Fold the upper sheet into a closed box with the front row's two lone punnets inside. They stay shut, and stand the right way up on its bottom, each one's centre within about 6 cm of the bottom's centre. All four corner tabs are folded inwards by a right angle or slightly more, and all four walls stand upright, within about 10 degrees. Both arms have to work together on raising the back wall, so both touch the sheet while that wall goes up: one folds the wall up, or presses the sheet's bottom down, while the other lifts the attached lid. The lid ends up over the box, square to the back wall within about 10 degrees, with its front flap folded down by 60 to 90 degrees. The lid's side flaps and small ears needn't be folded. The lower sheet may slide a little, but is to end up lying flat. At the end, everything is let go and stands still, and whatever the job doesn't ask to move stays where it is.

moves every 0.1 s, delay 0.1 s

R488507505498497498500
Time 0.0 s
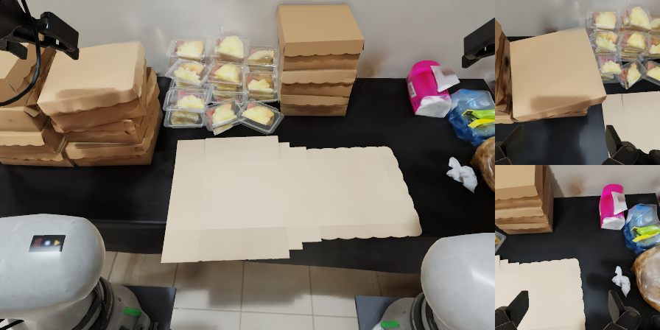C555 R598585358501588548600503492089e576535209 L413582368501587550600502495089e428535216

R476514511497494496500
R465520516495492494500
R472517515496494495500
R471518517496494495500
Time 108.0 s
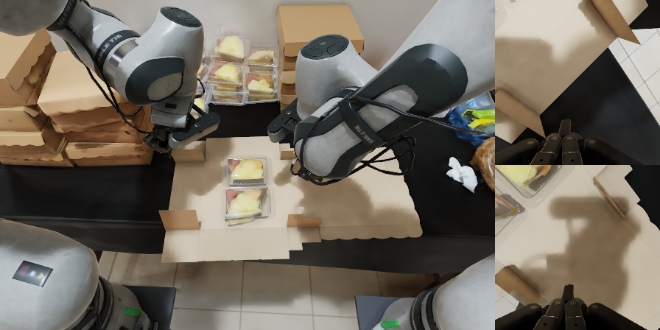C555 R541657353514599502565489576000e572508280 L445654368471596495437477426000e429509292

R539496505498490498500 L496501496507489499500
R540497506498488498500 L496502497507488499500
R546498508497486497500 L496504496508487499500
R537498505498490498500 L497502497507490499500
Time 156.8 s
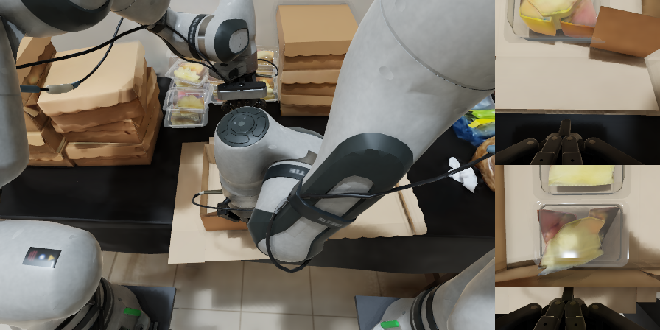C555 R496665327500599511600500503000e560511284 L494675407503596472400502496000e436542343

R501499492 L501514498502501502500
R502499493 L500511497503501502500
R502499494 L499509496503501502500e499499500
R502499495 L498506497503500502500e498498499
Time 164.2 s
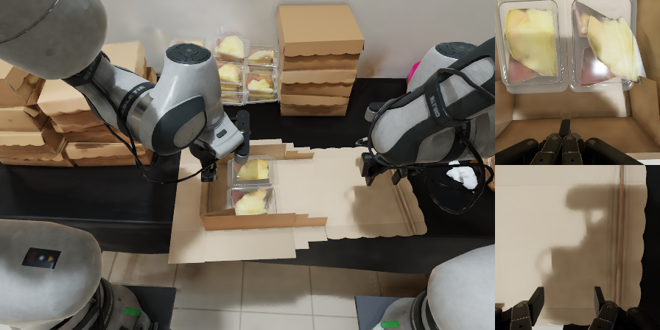C555 R577662350499600501600501502061e581507275 L474664357498600503500503400000e434509292

R523506497 L509544501496497497500
R525506497 L510536502496498497500
R527506497 L511527505497499498500
R529506498 L511521506
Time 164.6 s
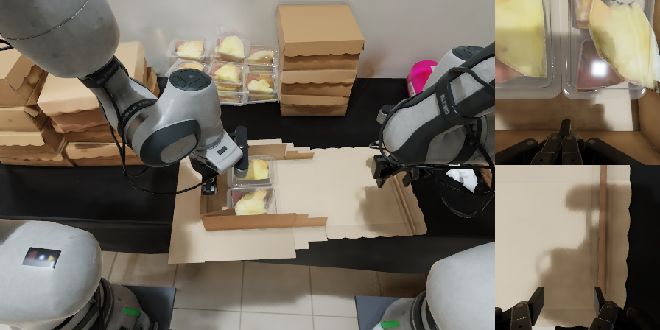C555 R583663350499600501600501502061e582508277 L473675355499600502503502400000e434513307

R523504498 L510515506
R520504499499499498500 L509511506
R518503500 L508509506
R518503500 L507507505
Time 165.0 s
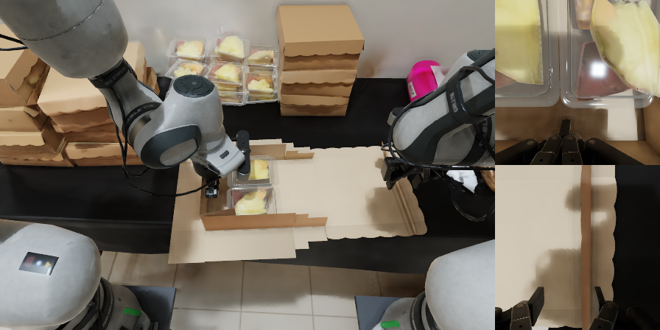C555 R589665350499600500600501502061e583508278 L474678355500600501503501400000e435515312

R518503500 L506507505
R517503500 L506507505
R516503500 L506507505
R516503500 L506507505
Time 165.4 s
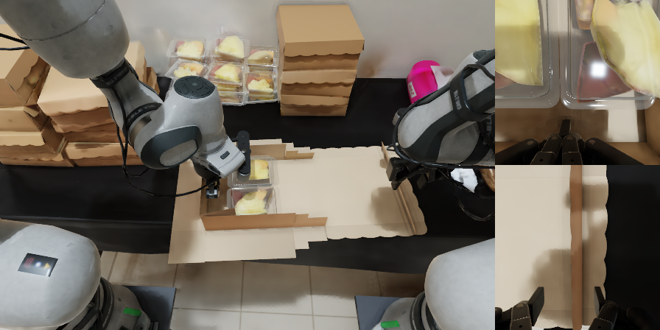C555 R592665350499600500600501503061e583508280 L474679355500600501503501400000e435516312

R514502500 L506507505
R511501499 L506507505
R508501500 L506506505
R507500500 L506505504
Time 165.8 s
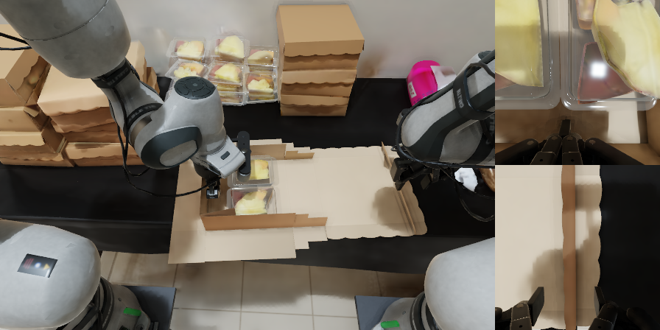C555 R594666350499600500600501503060e583508281 L475679356500600501503501400000e435516313

R506500500 L504504503
R506500499 L502503501
R505500499
R504500499
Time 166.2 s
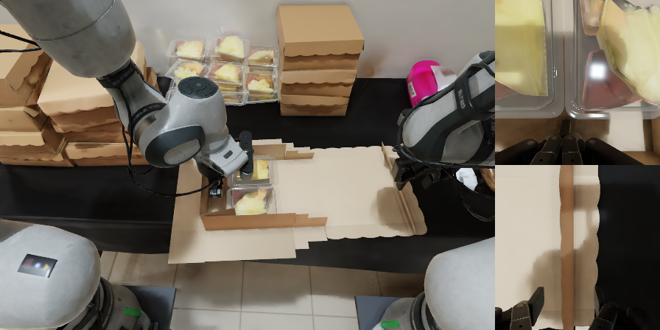C555 R595666350500600500600500503061e584508281 L476681357500600500503500400000e436518316

L499498500
L499498500
L499498500
L499498500
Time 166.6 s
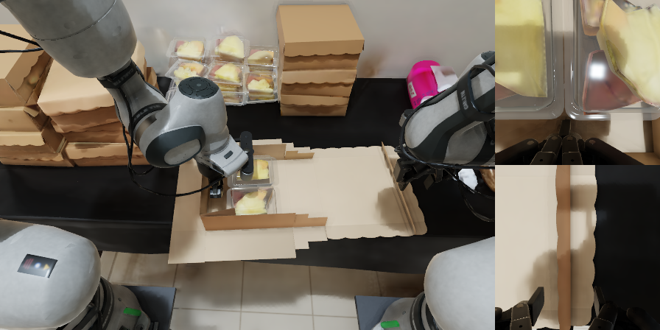C555 R596666350500600500600500504060e584508281 L476681357500600500503500400000e436518316

L499498500
L499498500
L499498500
L499498500
R498507500 L498498500
R497513500 L497498500
R497519500 L497499500
R496523499 L497501500
R496523499 L497502499
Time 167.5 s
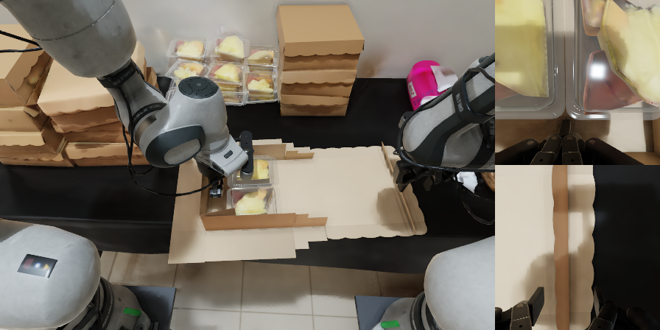C555 R597669350501600501600499502060e583509285 L476681357500600500503500400000e436518316

R496522500 L497503499
R496518501 L498504499
R496516502 L499504498
R496512503 L500505498
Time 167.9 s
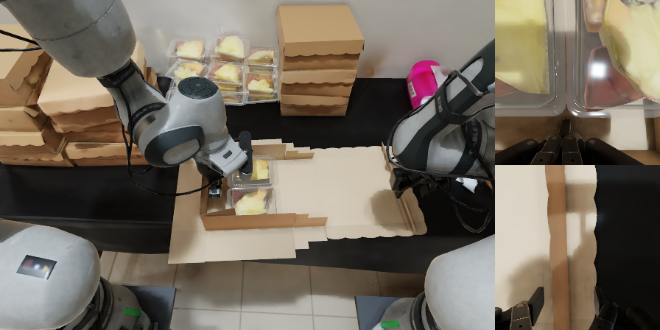C555 R597674349501600500600499501061e582511293 L475681357500600500503500400000e436518316

R497509504 L500506498
R498506504 L500506498
R498503504 L500506498
R498501503500499501460 L500506498
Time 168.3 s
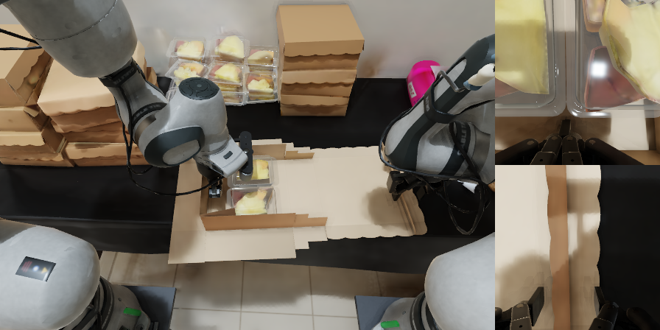C555 R596677349501600500600499502060e581512298 L475681357499600501503501400000e436518316

R499500503500499501460 L500506498
R499500503500498501460 L500506498
R499500502500499501460 L500506498
R499500501500499501461 L500506498
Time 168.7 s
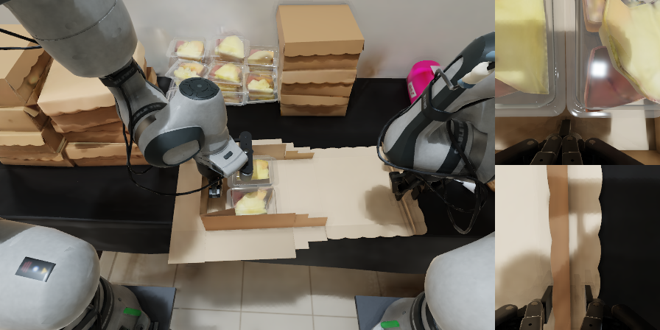C555 R596677350501600500600499502034e581512298 L475681357499600501503501400000e436518316

R500500500500500501471 L500506498
R500500499500500500480 L500506498
R500500499499500500490 L500506498
L500506498
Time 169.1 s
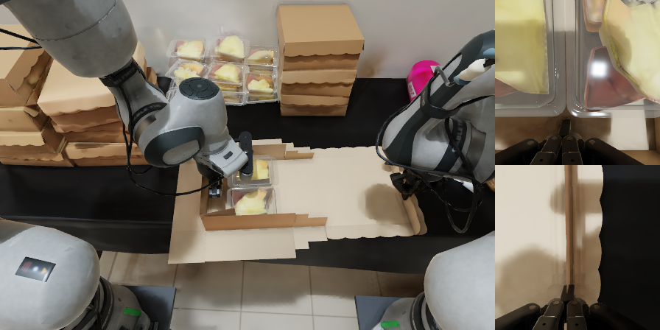C555 R596677350500600500600500503003e581512298 L475681357499600501503501400000e436518316

L500505498
L500505498
L500505498
L500506498
L500505498
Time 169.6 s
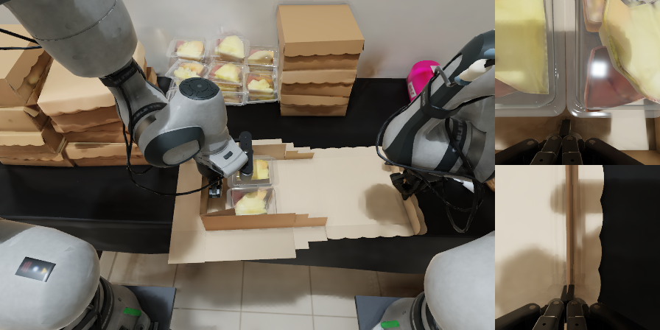C555 R596677350500600500600500503003e581512298 L475681357499600501503501400000e436518316

L500505498
R500495499 L500505498
R501490499 L500505498
R500480499 L500506498
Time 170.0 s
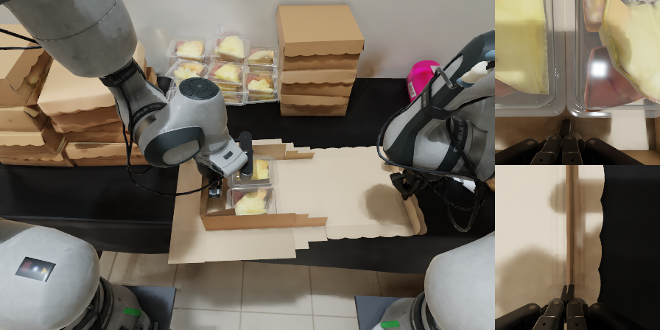C555 R596677350500600499600500504003e581512298 L475681357499600501503501400000e436518316

R499470499 L500506498
R497458499502501500498 L500505498
R494449500503502500498 L500505498
R494458499503502500498 L500506498
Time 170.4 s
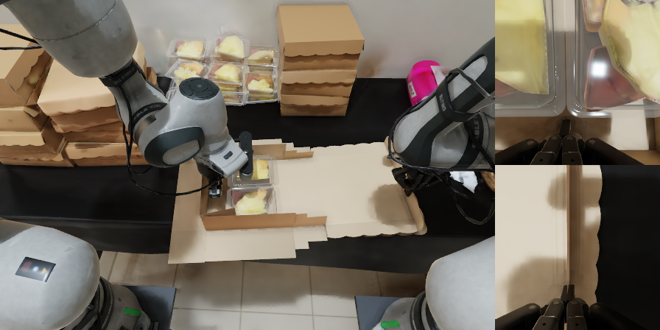C555 R596671350502600497600498504003e582510290 L476681357499600501503501400000e436518316

R491456498504502501498 L500506498
R488454497504502501498 L500505498
R487453497504501500498 L500505498
R483450497504501500498 L500505498
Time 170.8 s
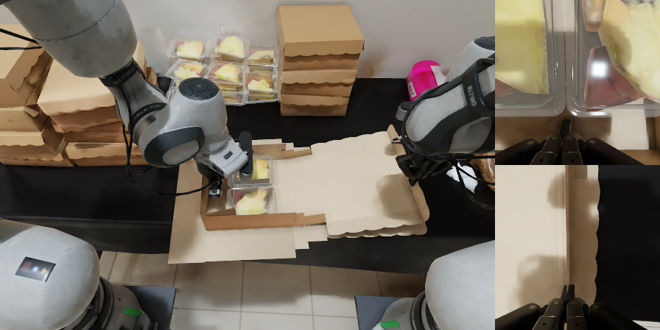C555 R594660350502600497600498504003e584508274 L476681357499600501503501400000e436518316

R479449497504501499498 L500505498
R477448497504501499498 L500505498
R481461498503501499498e504510447 L500505498
R479462498503501499498e505511453 L500505498
